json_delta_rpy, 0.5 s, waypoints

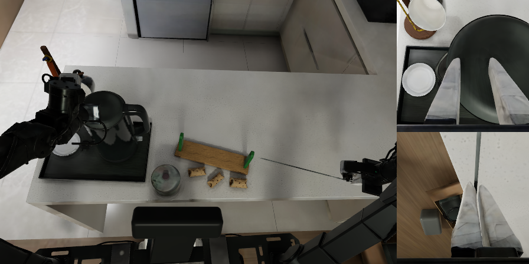R 241 -597 112, 12 -5 -99, 96 -26 13, 3. L 403 247 269, 77 1 -64, 2 -100 0, 28. Camera -5 -3 871, 48 -9 -87, -2 -100 9

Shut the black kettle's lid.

{"right": {"position": {"x": -0.2, "y": -0.2, "z": -0.1}, "rotation": {"roll": 0.3, "pitch": 0.2, "yaw": 0.1}, "grip": 0.00}, "left": {"position": {"x": -0.5, "y": 1.5, "z": -6.5}, "rotation": {"roll": 0.1, "pitch": -0.1, "yaw": -0.2}}}
